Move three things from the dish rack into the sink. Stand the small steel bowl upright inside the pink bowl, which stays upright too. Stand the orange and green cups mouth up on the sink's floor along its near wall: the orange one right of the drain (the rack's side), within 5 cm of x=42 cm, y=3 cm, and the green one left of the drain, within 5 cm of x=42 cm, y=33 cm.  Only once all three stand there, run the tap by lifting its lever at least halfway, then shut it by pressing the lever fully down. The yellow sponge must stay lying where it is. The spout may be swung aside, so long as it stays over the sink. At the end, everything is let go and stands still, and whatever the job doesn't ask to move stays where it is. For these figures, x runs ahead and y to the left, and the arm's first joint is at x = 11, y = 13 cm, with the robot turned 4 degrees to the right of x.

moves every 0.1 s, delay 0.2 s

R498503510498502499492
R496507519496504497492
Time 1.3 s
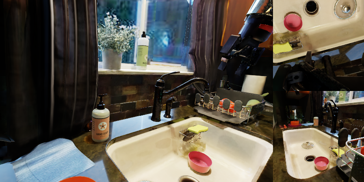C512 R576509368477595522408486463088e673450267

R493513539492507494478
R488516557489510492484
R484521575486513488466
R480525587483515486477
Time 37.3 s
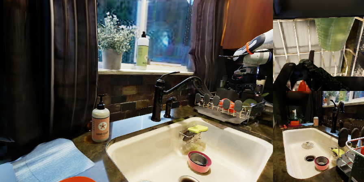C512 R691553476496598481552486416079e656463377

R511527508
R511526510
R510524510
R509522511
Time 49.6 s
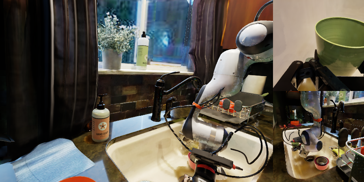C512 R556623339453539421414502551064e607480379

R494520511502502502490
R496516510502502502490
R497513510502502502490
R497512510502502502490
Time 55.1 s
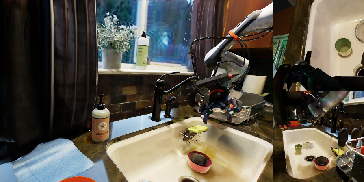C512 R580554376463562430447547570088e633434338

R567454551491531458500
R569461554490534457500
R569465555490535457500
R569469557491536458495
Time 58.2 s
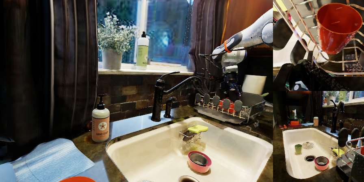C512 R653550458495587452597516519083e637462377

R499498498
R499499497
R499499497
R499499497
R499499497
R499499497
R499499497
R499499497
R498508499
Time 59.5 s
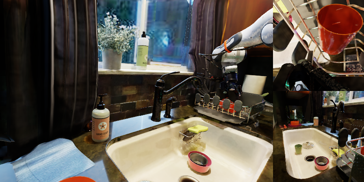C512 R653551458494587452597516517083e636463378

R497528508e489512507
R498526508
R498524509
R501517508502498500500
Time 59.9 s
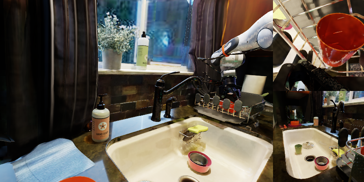C512 R651558459492587451598516514083e635466379

R503511507502498500500
R504506507503498500500
R504504507503498500500
R503503506503498500500
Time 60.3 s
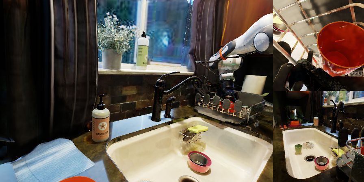C512 R650562459493587451598516514083e634468381

R502503506502498501500
R502503505502498501500
R502503505502498501500
R503503505502498500500
R503503505502498500500
R503503505502498500500
R503503505502498500500
R503503505502498500500
R502503505
R502503503
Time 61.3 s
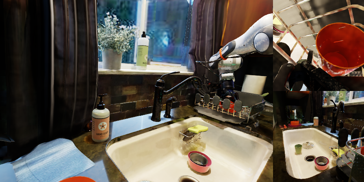C512 R650562460493587452598515514083e633468381

R502502502
R501502501
R501502501
R501502501
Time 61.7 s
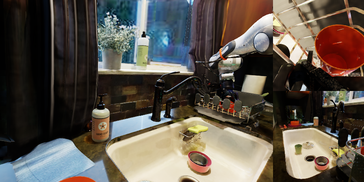C512 R651563461493588453598515515083e633468381

R501502501
R502502501
R502502501
R501501500
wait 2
R501499500500500500460
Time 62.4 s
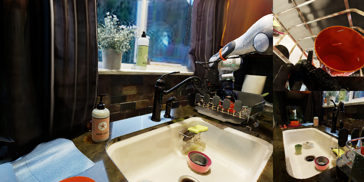C512 R651563461494588453598515516083e633468381

R501499500500500500460
R501499500500500500460
R501499500500500500460
R501499500500500500460
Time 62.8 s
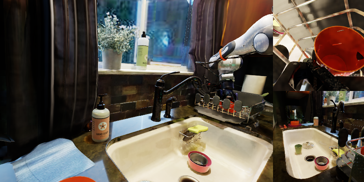C512 R651563461494588453598515516070e633468381

R501499500500500500460
R500499500500500500460
hold
hold
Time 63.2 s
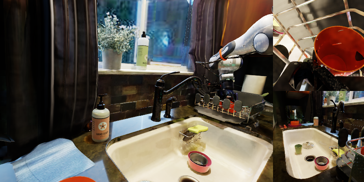C512 R651563461494588453598515516070e634468381

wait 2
R502489501
R505478501
R507461499
R508446494
R505434485
R503427476e498468477
R501436474e495469476
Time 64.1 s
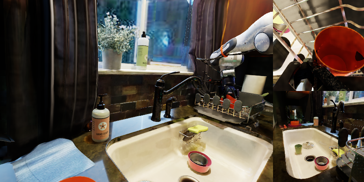C512 R653555463494589454598515516070e634466380

R499449474
R496470479
R496487482
R499497484497500501490
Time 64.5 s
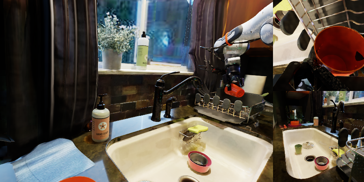C512 R654536459494589455598515516070e634460375

R500500485497500500490
R500499486
R500498488
R500497489
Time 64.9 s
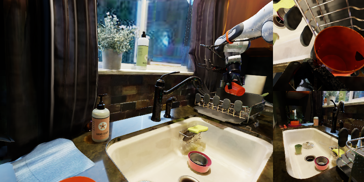C512 R653535458493589455598515516070e634459374

R500496489
R500496489
R500496489
R500496489
R500496489
R500496489
R500497491
R499497494
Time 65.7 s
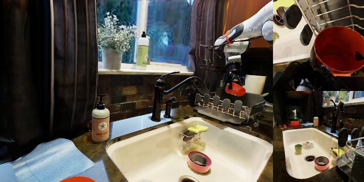C512 R653535457494589454598515516070e633458374

R500498496
R500499498
hold
hold
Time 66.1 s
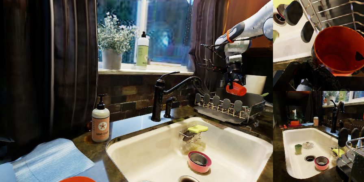C512 R653534456494588454597515516070e633457373

R499499496501494502490
R497498492502488504490
R494495487504476508490
R491494483507468510490
R487492478508459513490
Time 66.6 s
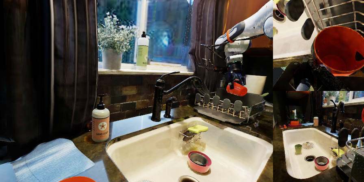C512 R653534454495588453596518523070e633455371

R484491474508453515490
R482490470507449516490
R482491469507447516490
R483491468506447515490
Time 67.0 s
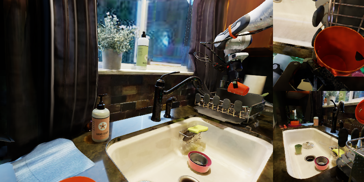C512 R650532449504590457575526561070e632447362

R484491468505446514490
R485492469503446512490
R486493470502446511490
R486495472501445510490
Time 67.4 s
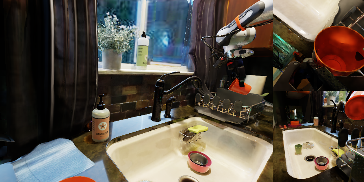C512 R646529440512593464527532591070e634438348

R486497473500445509490
R486499473498445508490
R485501474497446506490
R485504475496446505490
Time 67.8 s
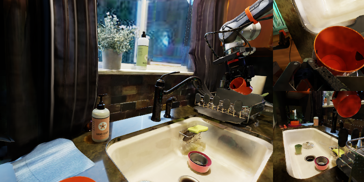C512 R641527430522593472470534589070e639433335

R485506476495446504490
R485508476493446503490
R485510477492446502490
R485512478491446500490
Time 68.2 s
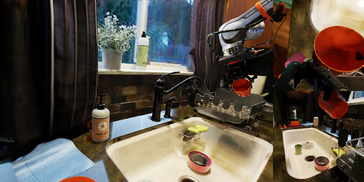C512 R636529422531593479425537555070e643430325

R484514479490447499490
R483517479489447498490
R483520480487448497490
R482523481486448495490
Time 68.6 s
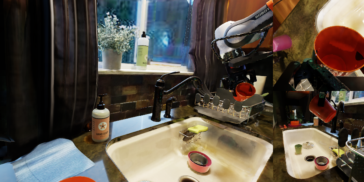C512 R631533413541591488409541501070e647429318

R482525482484449494490
R481527482483450493490
R480528483482450492490
R480530484480451490490
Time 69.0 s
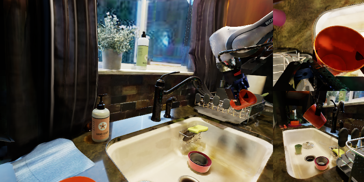C512 R626541405550587497426541447070e648429316

R479533485479452489490
R479538486478454486490
R479543487477454484490
R481554489477456481490
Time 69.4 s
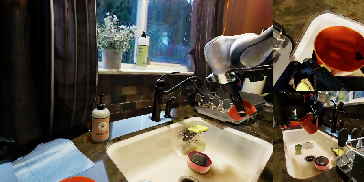C512 R620551397558581506468530410070e645429317

R481564489476458479490
R488576496483468480490
R494586502489477481490
R501594508497487484490
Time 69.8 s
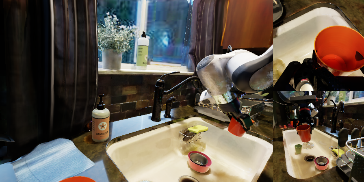C512 R616565389567573517517508402070e633431323

R505598513502494486490
R503598515505499491490
R501599516506501494490e420579560
R498588515506502497490e436575550
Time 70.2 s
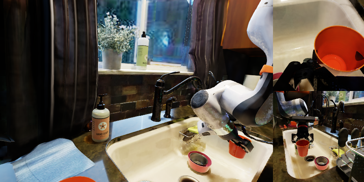C512 R618589387574563525535496406070e611440336

R496578514505503499490
R495563513504504500490
R493551512504504501490
R493542511504503502490
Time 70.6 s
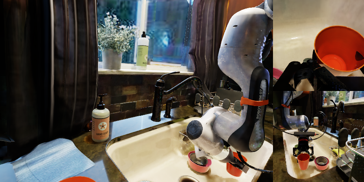C512 R620611388577558527536496407070e592457348

R493537509504503503490
R494528508504503503490
R495521507503503503490
R495516507503503503490
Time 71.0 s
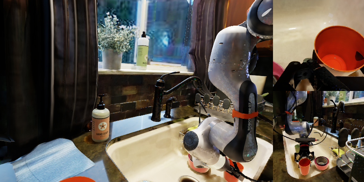C512 R620621389577558527536496407070e587467352

R495513507503503503490
R496512507503504503490
R496511506503504503490
R497511506503504502490
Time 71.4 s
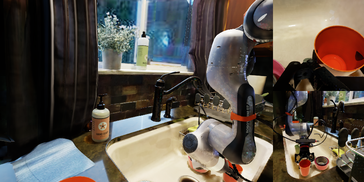C512 R619622389577558528536496407070e586469353

R497511505503503502490
R497511505503503502490
R497511505503503502490
R497511505503503502490
R496511506503503502490
R497510505503503502490
R498508504502502502490
R499506503
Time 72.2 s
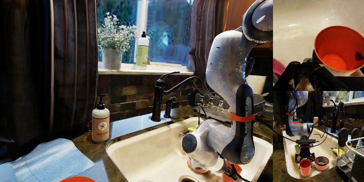C512 R619623390577558527535498406070e586469353

R499505502
R498504501
R498504501
R499503501
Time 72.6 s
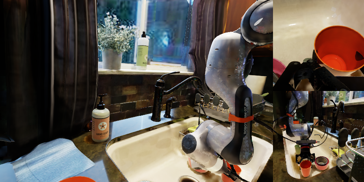C512 R619624390577558527535499406070e585470354

R499503501
R499502501
R499502501
R499502501
R499502501
R499502501
R499502501
R500502501
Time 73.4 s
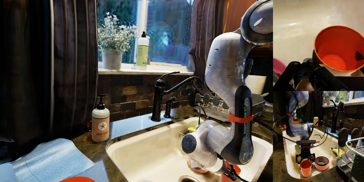C512 R619625390576559527534499406070e585470354

hold
hold
hold
hold
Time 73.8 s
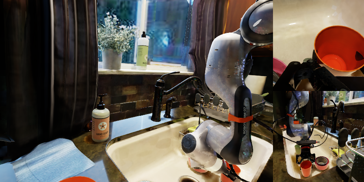C512 R618625391576559527534500406070e586471355

R500501500500500500519
R500501500500500500519
R500501500500500500519
R500500499500500500513
hold
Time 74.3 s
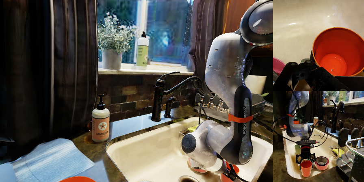C512 R618625391576559527534500406080e586471355

hold
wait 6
R491496497
R483492494
R475479492
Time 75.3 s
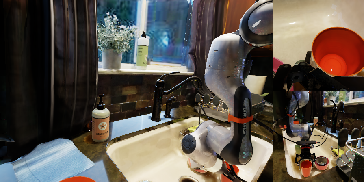C512 R618626391576559527534500406088e585471355

R471465490
R475440492
R480421493
R485407493501503503491
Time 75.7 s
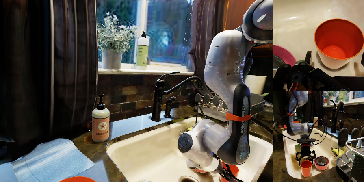C512 R611623389575560528534501406088e587468353

R489400491502505508491
R492398490505507516478
R494398488507508522486
R496400487508511527471
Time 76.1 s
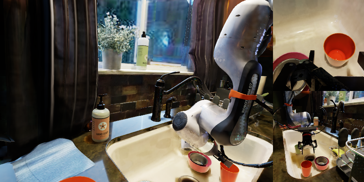C512 R603601391572562530532508405078e597452344

R497403486509513531481
R496407487508514535467
R494410487508515538476
R490413489506515541471
